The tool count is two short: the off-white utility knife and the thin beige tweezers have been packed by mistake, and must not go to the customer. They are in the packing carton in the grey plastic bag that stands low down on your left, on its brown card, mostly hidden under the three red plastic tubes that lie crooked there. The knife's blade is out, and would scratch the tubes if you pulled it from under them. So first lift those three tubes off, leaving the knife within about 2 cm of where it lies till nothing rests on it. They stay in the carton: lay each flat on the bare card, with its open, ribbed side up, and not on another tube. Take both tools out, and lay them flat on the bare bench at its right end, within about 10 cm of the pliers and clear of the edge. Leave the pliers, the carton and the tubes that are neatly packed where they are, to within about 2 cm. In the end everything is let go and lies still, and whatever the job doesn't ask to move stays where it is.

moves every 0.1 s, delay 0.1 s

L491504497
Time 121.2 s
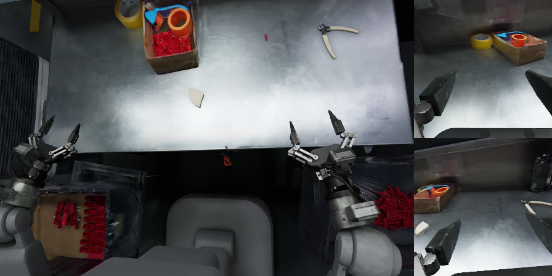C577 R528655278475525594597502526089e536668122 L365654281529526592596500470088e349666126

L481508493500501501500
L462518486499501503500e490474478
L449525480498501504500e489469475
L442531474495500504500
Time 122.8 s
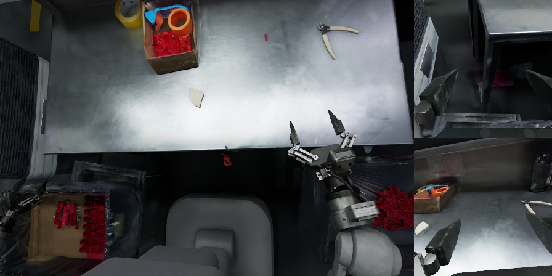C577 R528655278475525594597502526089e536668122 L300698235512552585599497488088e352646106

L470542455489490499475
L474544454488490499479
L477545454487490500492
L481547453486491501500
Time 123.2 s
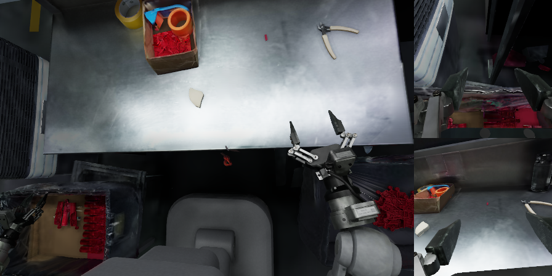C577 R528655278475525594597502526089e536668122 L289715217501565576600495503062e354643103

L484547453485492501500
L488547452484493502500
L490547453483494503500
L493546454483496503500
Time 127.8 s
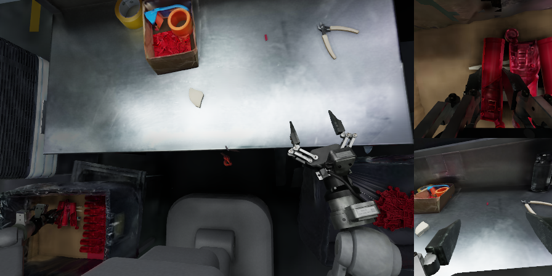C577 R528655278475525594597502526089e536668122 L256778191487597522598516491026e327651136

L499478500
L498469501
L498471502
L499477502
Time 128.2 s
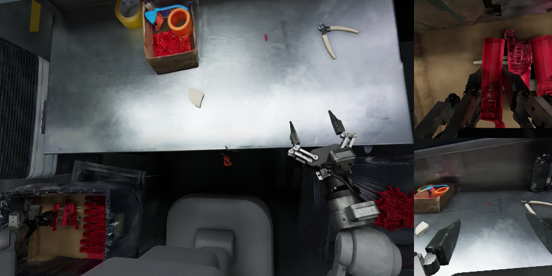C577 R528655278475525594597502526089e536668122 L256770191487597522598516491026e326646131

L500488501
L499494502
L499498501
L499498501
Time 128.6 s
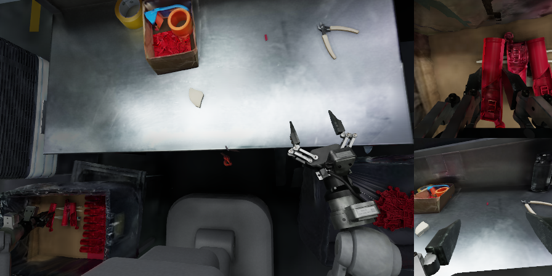C577 R528655278475525594597502526089e536668122 L256766191487597522598516491026e326643129

L499498501
hold
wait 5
L499500489500498500490
L499500478500496500490
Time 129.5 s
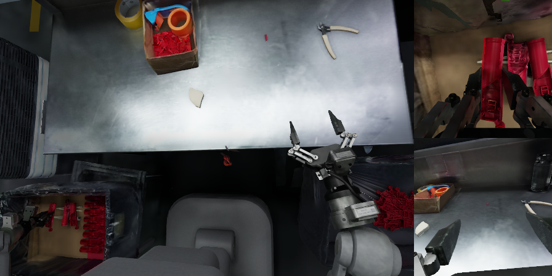C577 R528655278475525594597502526089e536668122 L255765191486596523598516492026e327643127

L499502457500492500490
L498502444500490500490
L497506440499490500490
L496509443499490500490
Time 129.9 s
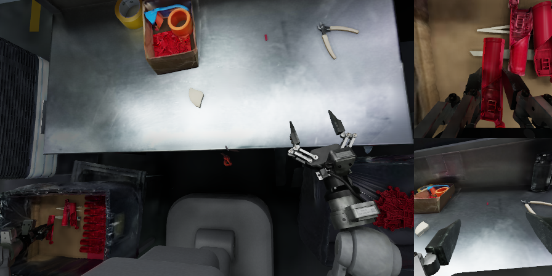C577 R528655278475525594597502526089e536668122 L256766174485597521599515502026e331642122

L497523464500493500490
L498535483499497500490
L501533497
L499524499
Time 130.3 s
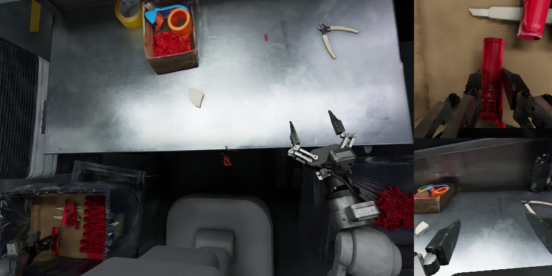C577 R528655278475525594597502526089e536668122 L255775162484597519598515509026e334646121

L498512499500500501519
L499504499500500501519
L500501499500500501514
hold
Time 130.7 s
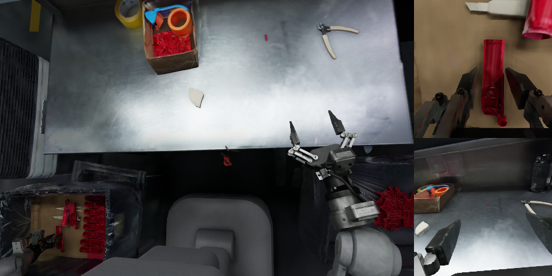C577 R528655278475525594597502526089e536668122 L255779162483597519598515509041e334649124

hold
hold
hold
hold
hold
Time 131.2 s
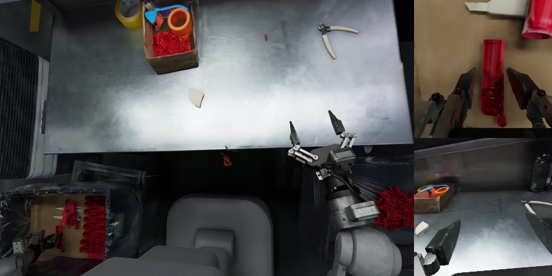C577 R528655278475525594597502526089e536668122 L255780162483597519598516509043e334649123

hold
L501492498
L503484497
L510469501501501500500
L517457506502503501500
L526460524503508505500
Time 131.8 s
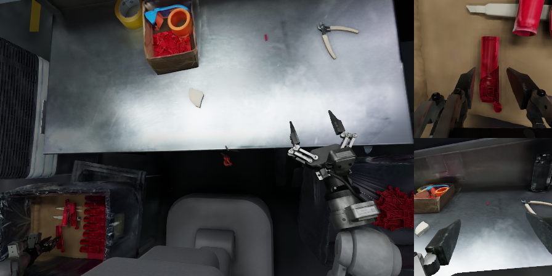C577 R528655278475525594597502526089e536668122 L258771160482597519598516509043e336643117

L535468540504511507500
L534478539504510504495
L524484528503507503495
L511493513502503502500
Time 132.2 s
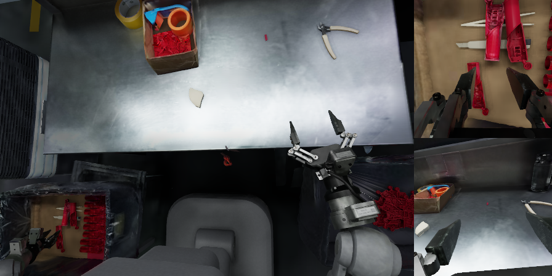C577 R528655278475525594597502526089e536668122 L268759172477594525597524498041e342636107

L505498505
hold
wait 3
L499508502
L497515505
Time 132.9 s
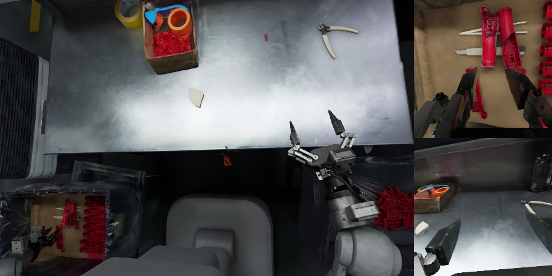C577 R528655278475525594597502526089e536668122 L270759175477593527597525497039e343636107

L494527509498500500500
L491535512
L493534511
L494530506
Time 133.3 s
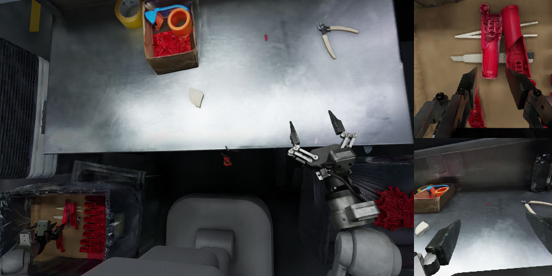C577 R528655278475525594597502526089e536668122 L267771179477594526597525497039e340643113

L494522505
L495517504
L497509502499500500478
L499503501499500500478
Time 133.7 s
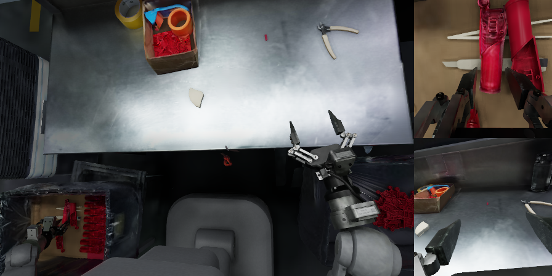C577 R528655278475525594597502526089e536668122 L266777180477594526597525497035e338648118

L499500501500500500485
L499501501500500500492
L499501501500500500492
L500500501500500500492
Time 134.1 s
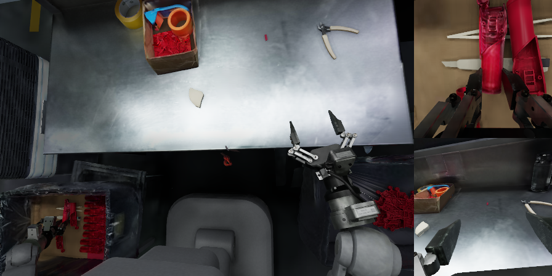C577 R528655278475525594597502526089e536668122 L265778180477594525597525497025e338648118

L500495501
L500490501
L500479501
L501472501
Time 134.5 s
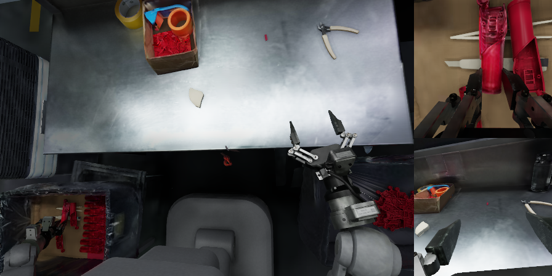C577 R528655278475525594597502526089e536668122 L265775180477594525597525497025e338647117

L500474502
L500480502
L501489501
L501496501
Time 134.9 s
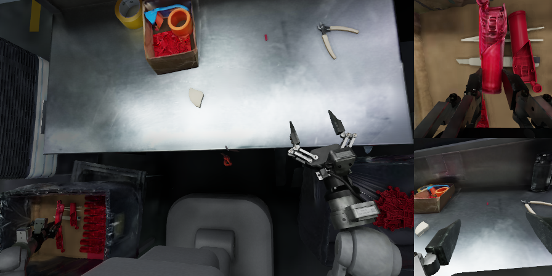C577 R528655278475525594597502526089e536668122 L265766180476594525597525497025e338641114

hold
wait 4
L490501494500496500490
L481501487500492500490
L464500474500485500490
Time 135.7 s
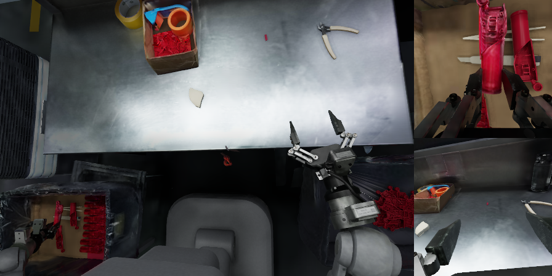C577 R528655278475525594597502526089e536668122 L263766178476594524597525500025e338642114

L453500467500480500490
L447503462499478500490
L449507463500478500490
L467522476500486500490
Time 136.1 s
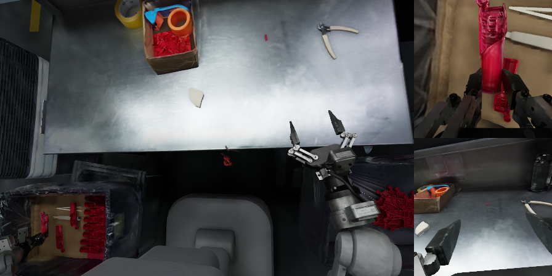C577 R528655278475525594597502526089e536668122 L246766165471594517593524527025e335646119

L486536487500493500490
L498534495
L499525496
L498512499499500501519
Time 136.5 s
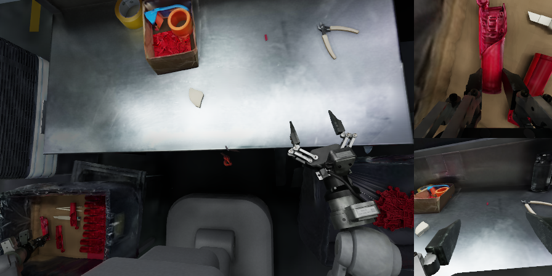C577 R528655278475525594597502526089e536668122 L240778160470594514590523536025e333653128

L499504499499500500519
L499500499500500500515
L499500500500500500505
hold
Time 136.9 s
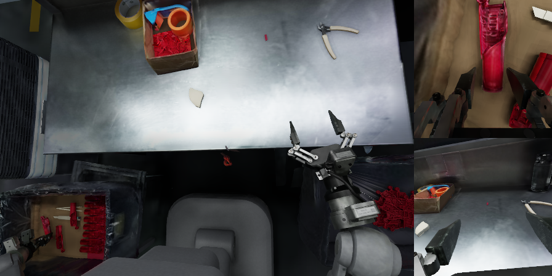C577 R528655278475525594597502526089e536668122 L240780160470594514590524536042e333655130

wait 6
L502494499
L504488498
L511476498500501500500
L517467498500501499500
